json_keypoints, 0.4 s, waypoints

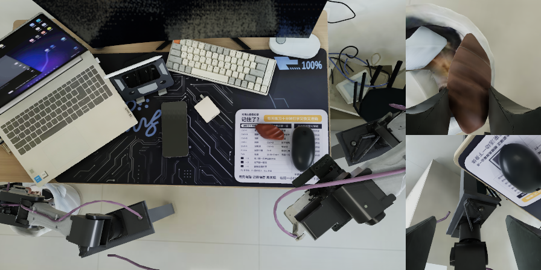R -70 -199 877, 3 -1 -100, 94 35 2, 86. L 265 914 366, 20 68 -71, 98 -15 13, 38. Camera -4 7 1724, 17 6 -98, -32 -94 -12
{"right": {"points": [-72.8, -198.7, 996.8, -119.3, -217.9, 875.7, -20.1, -181.0, 878.0]}, "left": {"points": [241.3, 832.9, 451.4, 293.4, 909.9, 370.2, 236.4, 918.4, 362.5]}}

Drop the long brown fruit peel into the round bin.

{"right": {"points": [-71.9, -197.2, 996.2, -119.4, -217.3, 875.4, -19.1, -180.6, 877.0]}, "left": {"points": [240.7, 837.7, 456.1, 287.4, 919.1, 376.8, 235.3, 925.8, 370.5]}}
